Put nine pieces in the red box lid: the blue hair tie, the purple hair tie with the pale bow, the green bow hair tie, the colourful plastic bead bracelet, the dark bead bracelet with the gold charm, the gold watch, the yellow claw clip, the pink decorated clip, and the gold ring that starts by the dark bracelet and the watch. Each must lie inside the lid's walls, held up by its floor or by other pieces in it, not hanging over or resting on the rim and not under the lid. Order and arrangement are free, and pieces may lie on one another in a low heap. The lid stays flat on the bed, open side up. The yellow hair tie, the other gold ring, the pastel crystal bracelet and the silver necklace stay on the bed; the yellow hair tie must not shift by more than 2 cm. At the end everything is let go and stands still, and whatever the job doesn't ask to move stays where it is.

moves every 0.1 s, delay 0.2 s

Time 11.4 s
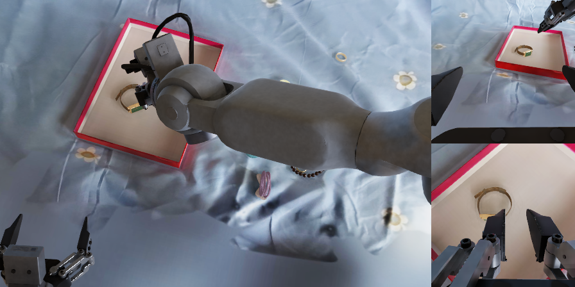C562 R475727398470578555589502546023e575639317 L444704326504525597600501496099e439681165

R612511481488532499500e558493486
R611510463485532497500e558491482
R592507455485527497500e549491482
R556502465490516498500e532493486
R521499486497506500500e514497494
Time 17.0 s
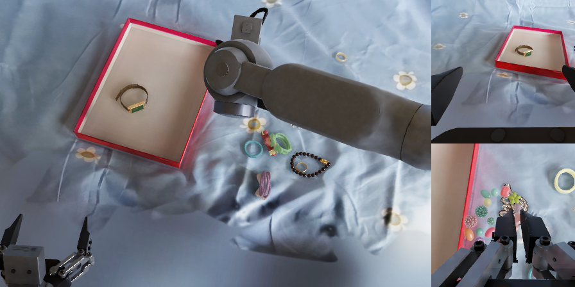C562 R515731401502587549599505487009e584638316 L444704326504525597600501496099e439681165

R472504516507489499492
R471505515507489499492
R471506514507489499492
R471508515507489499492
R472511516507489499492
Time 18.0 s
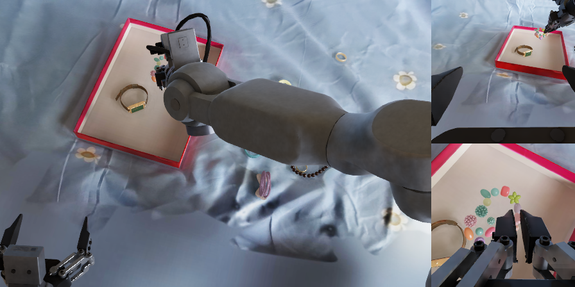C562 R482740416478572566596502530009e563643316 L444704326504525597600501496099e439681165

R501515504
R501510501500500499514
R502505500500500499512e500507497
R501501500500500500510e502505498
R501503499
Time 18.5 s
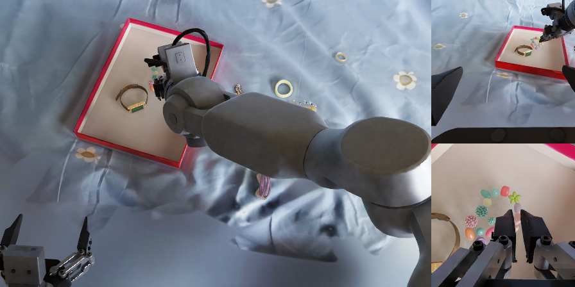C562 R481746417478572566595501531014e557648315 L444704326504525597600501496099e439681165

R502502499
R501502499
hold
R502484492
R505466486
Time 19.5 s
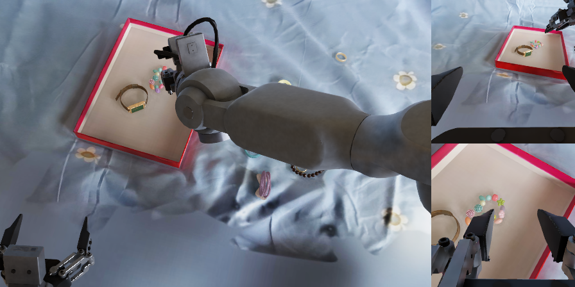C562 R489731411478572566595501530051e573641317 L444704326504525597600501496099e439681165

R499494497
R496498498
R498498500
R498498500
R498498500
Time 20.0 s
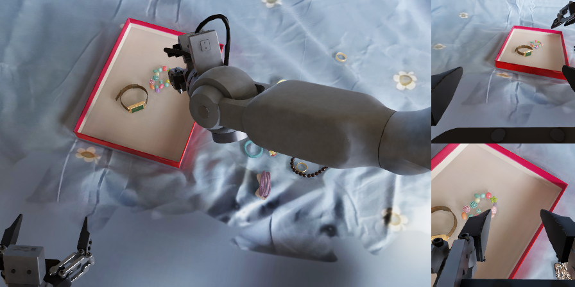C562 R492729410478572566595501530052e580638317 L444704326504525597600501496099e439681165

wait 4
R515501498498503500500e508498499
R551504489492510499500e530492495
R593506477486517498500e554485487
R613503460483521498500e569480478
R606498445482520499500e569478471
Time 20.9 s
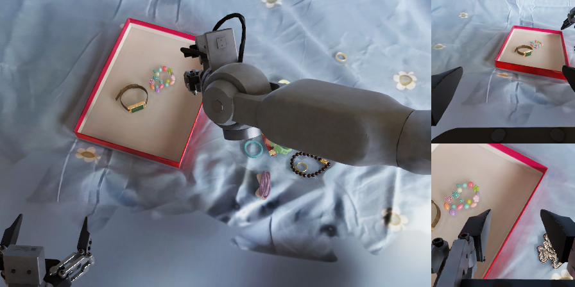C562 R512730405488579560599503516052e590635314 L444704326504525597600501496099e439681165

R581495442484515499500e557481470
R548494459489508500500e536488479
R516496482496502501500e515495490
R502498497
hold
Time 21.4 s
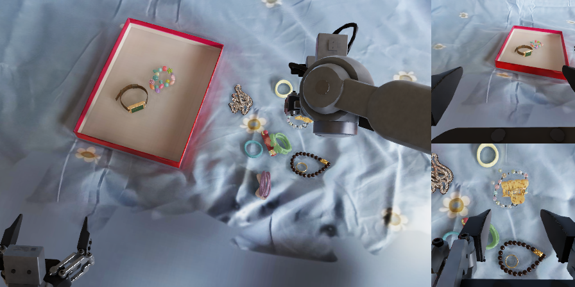C562 R548729384502591541600502492052e614628304 L444704326504525597600501496099e439681165

hold
hold
R504511508500498501500
R507522514500495502500
R512531515499494501500
R511533514499494501500
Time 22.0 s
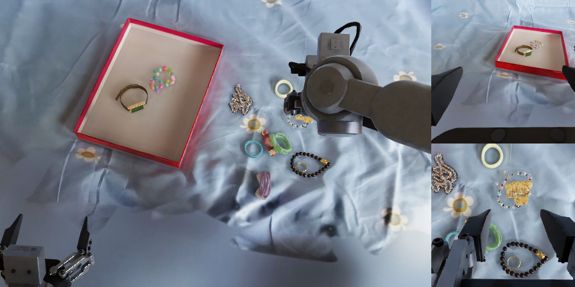C562 R547732388497591542600504497052e614629304 L444704326504525597600501496099e439681165

R507529512500496501500
R506526510500498500500
R503518506
R504512503
R504507502
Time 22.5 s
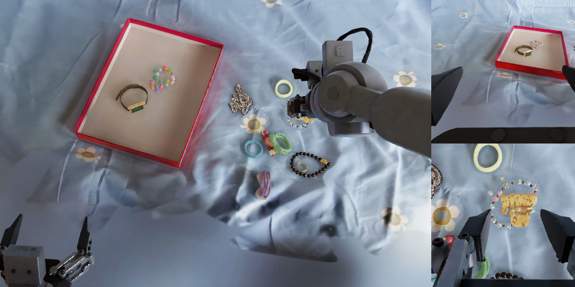C562 R549744393492591541600507505052e611632305 L444704326504525597600501496099e439681165

R503505501e497496503
R502503500499500500460e498495503
R502501501500500500460
R503501501500500499460
R503501500500500499478
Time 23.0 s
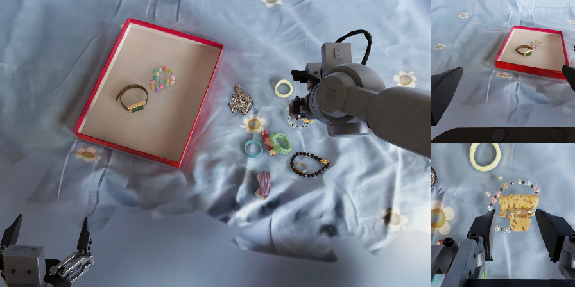C562 R549746394492591541600507505032e609632306 L444704326504525597600501496099e439681165

R502501499500500500482
R501501499500500500482
R501501499500500500482
R501488499
R500474499
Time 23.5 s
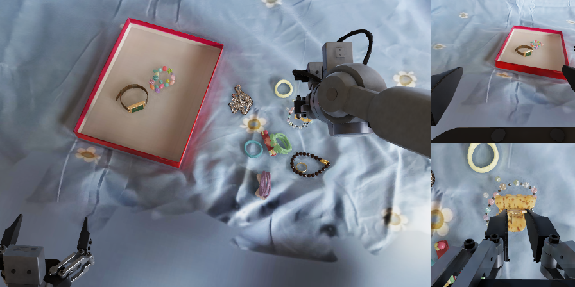C562 R550746394492591541600506505019e610632306 L444704326504525597600501496099e439681165

R493464503
R486462504
R478466504
R474469505
R480481503e491488508
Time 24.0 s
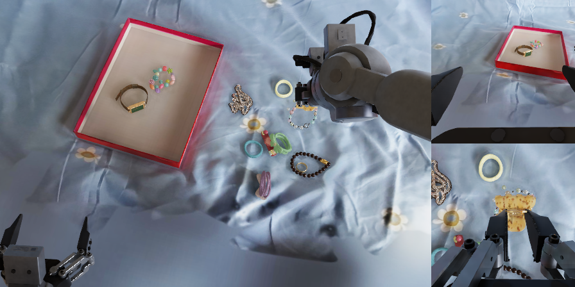C562 R548734394493591541600506504019e612627306 L444704326504525597600501496099e439681165

R490492502e495491505
R500499501
hold
R498498501
R498499501
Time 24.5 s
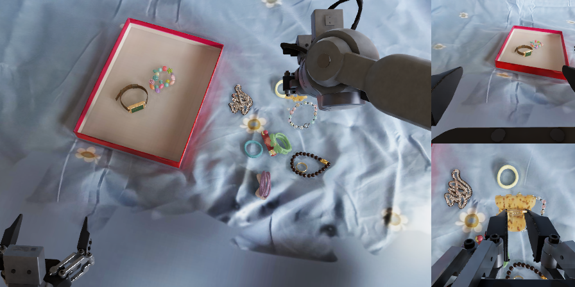C562 R543728395493591541600506505019e609623308 L444704326504525597600501496099e439681165

R499499501
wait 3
R487500508502497500490
R473501515505494500490
R467503517506492501490
R470505516506492501490
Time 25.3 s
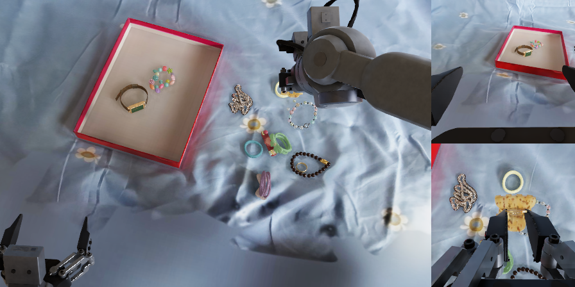C562 R539727397491590543599506508019e607623309 L444704326504525597600501496099e439681165

R473505517506493500490
R470505516506493500490
R470505516506493500490e477502510
R471505517506493500490e476502510
R472504518506493499490
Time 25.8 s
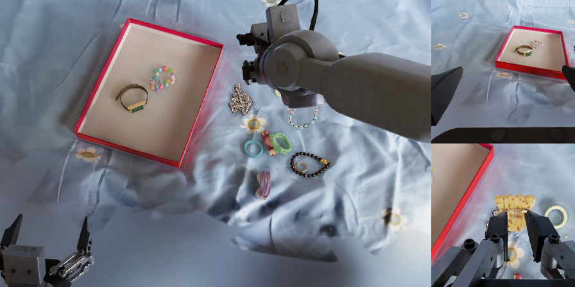C562 R521728406482584551597507522019e597626314 L444704326504525597600501496099e439681165

R473503519506493500490
R472505517506493500490
R473506518506493500490
R473513516506493500490
R477520516506493500490
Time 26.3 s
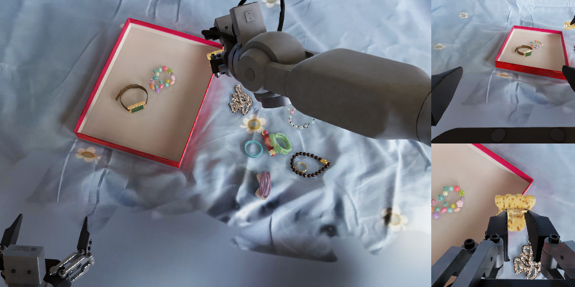C562 R505729415474577558593505536019e585629317 L444704326504525597600501496099e439681165

R481524513505493499490
R489528510504496499490
R495531507
R500525502
R502513501
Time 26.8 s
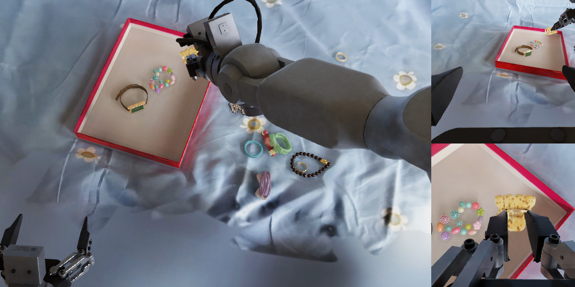C562 R493738422466572561588502547019e572636318 L444704326504525597600501496099e439681165

R502504502500500500530
R501503500500500500530
R501503499500500499525
R500503498500500499508
R500503498
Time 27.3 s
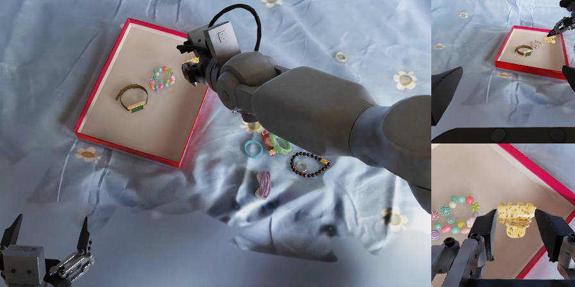C562 R493742423466572561589502546043e568640317 L444704326504525597600501496099e439681165

R501503498
R500502499
hold
R504483493
R508466486
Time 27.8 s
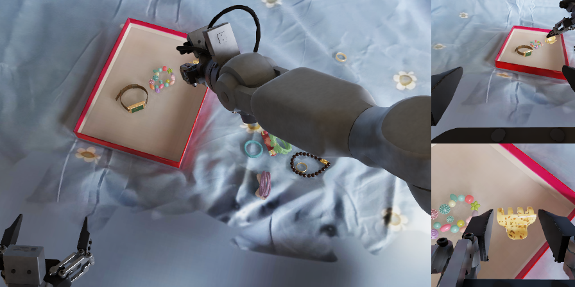C562 R493743422467572561589502546047e570640317 L444704326504525597600501496099e439681165

R508460484500499501477e541477499
R506466480500498502477e537482496
R510474479500499502483
R512476482500499501495
R504486489
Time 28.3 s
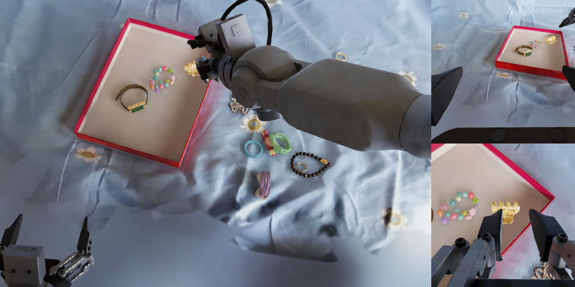C562 R501729415468572562589501546025e584632317 L444704326504525597600501496099e439681165

R498494495
R497499498
hold
hold
hold
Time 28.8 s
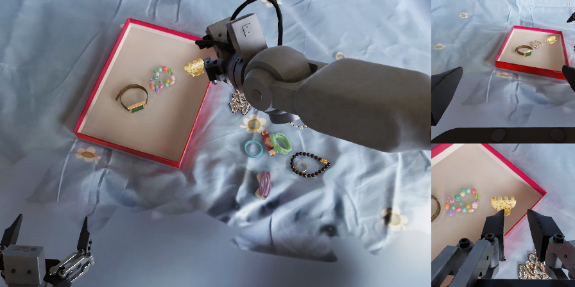C562 R502725412467572561588501547025e591627316 L444704326504525597600501496099e439681165

R501498499500498500500e502496500
R508497497501493497500e507488499
R522497494503488494500e515477498
R536500486502483492500e522467495
R550505474499480490500e527460491
R564510462496479488500e529457487
R574515449492480488500e530458483
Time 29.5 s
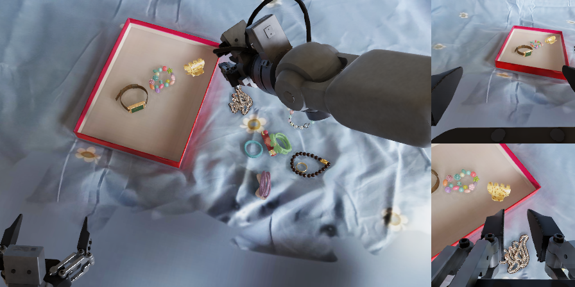C562 R512724408460573555576494564025e597618315 L444704326504525597600501496099e439681165

R579518438489482489500e529461480
R578517433487485490500e527466479
R569514434486488492500e522473480
R552509444488492495500e517480483
R532505465493496498500e510488489
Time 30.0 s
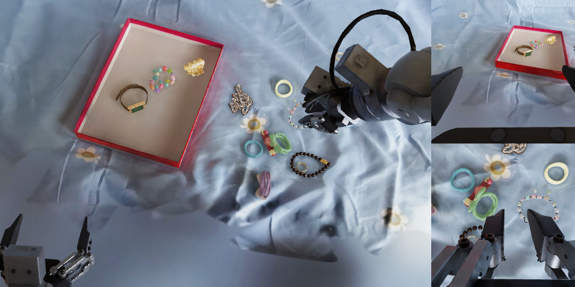C562 R552732377461589524548497588025e611599306 L444704326504525597600501496099e439681165

R512501485497498500500e504495496
R502500496
hold
hold
hold
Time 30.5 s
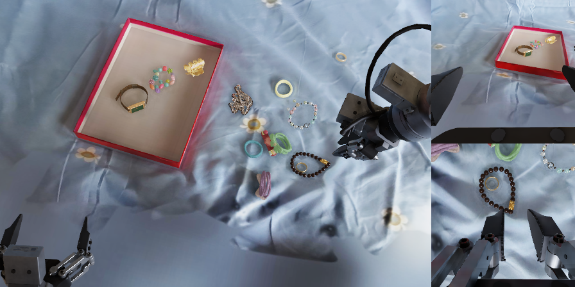C562 R560733368462591517545502589025e614596303 L444704326504525597600501496099e439681165

R494513504
R488526508499499500500
R486533509498499501500
R488530510
R490528508499500500500
R493518505
R496509505
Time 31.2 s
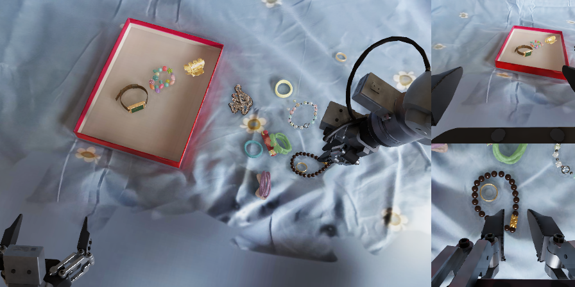C562 R554748370462591514543505590025e607604309 L444704326504525597600501496099e439681165

R498504504
R498502502
R499501501500500501476
R499500501500500500476
R499500501500500500485
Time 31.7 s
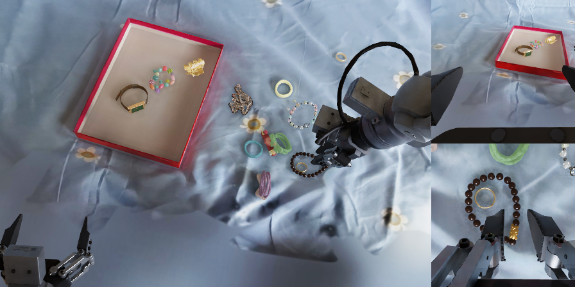C562 R553750371461591514543505590020e605608311 L444704326504525597600501496099e439681165

R499500502500500500495
R500500501500500500495
R500500501500500500495
R500486500
R500473500
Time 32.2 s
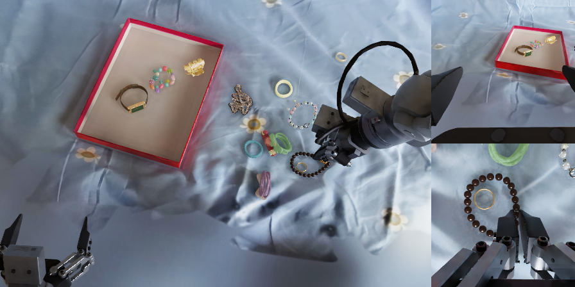C562 R553750372461591514543505590006e605608311 L444704326504525597600501496099e439681165

R495465503
R492466502
R484470505
R479473508
R484484505
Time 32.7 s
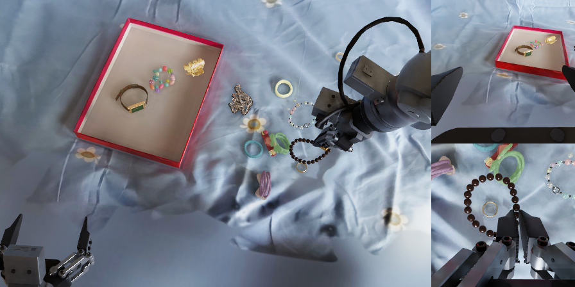C562 R550735374462591514544505590006e606599309 L444704326504525597600501496099e439681165

R493493502
R500501498
R500501498
R500501498
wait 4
R486501502500502500495
R471501505501504500495
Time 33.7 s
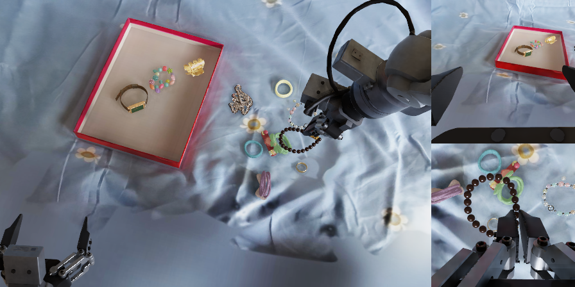C562 R546731375461591514543505590006e604596310 L444704326504525597600501496099e439681165

R460500505501504500495
R461500504500504500495
R461501505500504500495
R462501506501503500495
R463500507501503501495
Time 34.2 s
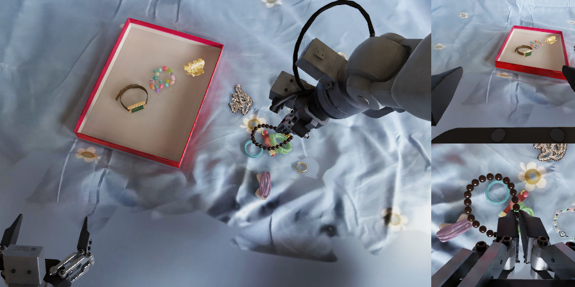C562 R532732376463592517550504587006e598598313 L444704326504525597600501496099e439681165

R464500508501504500495
R464500509501505500495
R461500508501504500495
R463500509501504500495
R463500509501504500495
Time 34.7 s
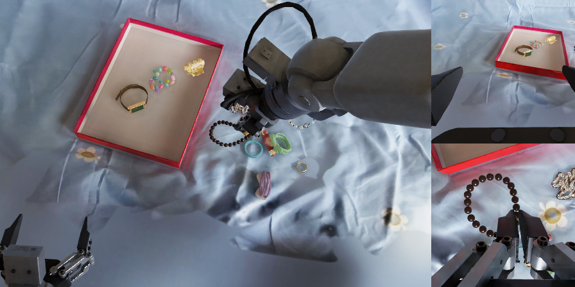C562 R513733378465592520556504583006e587601317 L444704326504525597600501496099e439681165

R464500509501505500495
R463501509501505500495
R463501509501504500495
R468511508502504500495
R472520508502505500495
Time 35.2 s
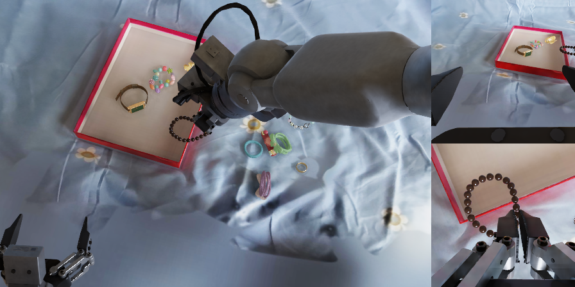C562 R493734381468592523563503577006e573607321 L444704326504525597600501496099e439681165

R477524505501505500495
R485520506
R492519507
R497516506
R498512504
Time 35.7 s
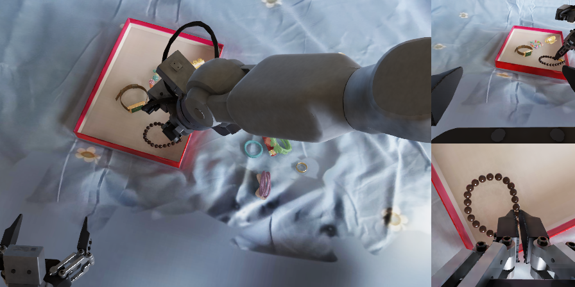C562 R483745383469591526567502574006e563617322 L444704326504525597600501496099e439681165

R499505504500500500518e502510499
R500501504500500501518e504507499
R499499503500501501515
R500498503501501500505
R499499503
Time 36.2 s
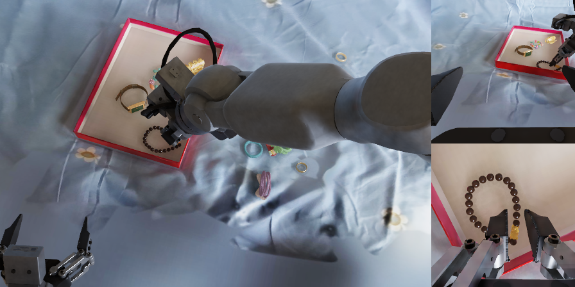C562 R483749383469592526567502574021e562621321 L444704326504525597600501496099e439681165

R499499501
hold
R503481498
R506462495
R511458495500499501511
R516466491500499501511
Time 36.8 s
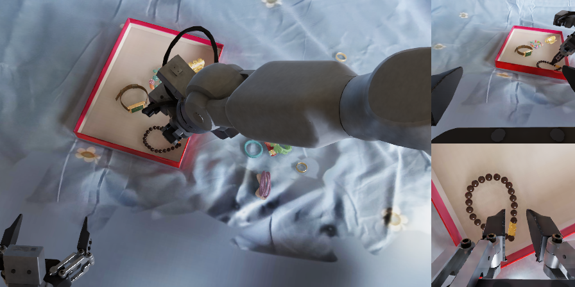C562 R484744383469591527568501573023e565618321 L444704326504525597600501496099e439681165

R522477489500500499508
R521480490
R513490493
R506497497
R501501497
